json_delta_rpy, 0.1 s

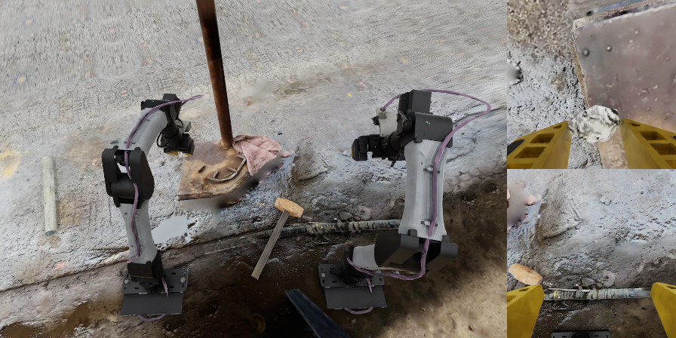R 266 -359 297, 44 -1 -90, -1 -100 1, 94. L 425 249 115, 9 -7 -99, -13 -99 6, 42. Camera -190 -3 916, 56 -1 -83, -3 -100 -1

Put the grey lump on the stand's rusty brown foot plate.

{"left": {"position": {"x": 0.8, "y": -7.6, "z": -0.9}, "rotation": {"roll": -0.1, "pitch": 0.1, "yaw": -0.9}, "grip": 0.00}}
